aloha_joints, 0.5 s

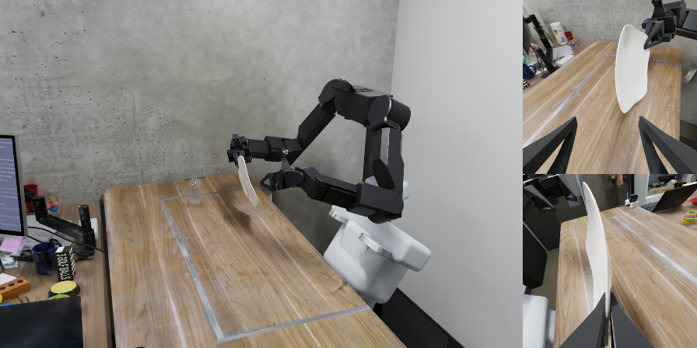R joints -31 23 12 -75 -65 57 60, 492 -122 220, 27 90 -35, 93 -34 -15, 3. L joints 27 -34 -11 91 56 -51 -47, 469 176 262, 45 -82 -35, -89 -45 -9, 69. Camera 1015 1635 858, -31 -89 -34, -94 33 0
[0.464, -0.590, -0.193, 1.585, 0.984, -0.891, -0.827, 0.69, -0.542, 0.401, 0.214, -1.315, -1.131, 0.992, 1.044, 0.03]

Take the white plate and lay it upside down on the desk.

[0.597, -0.595, -0.307, 1.385, 1.061, -1.108, -0.821, 0.70, -0.624, 0.308, 0.210, -1.233, -0.900, 1.144, 0.935, 0.00]
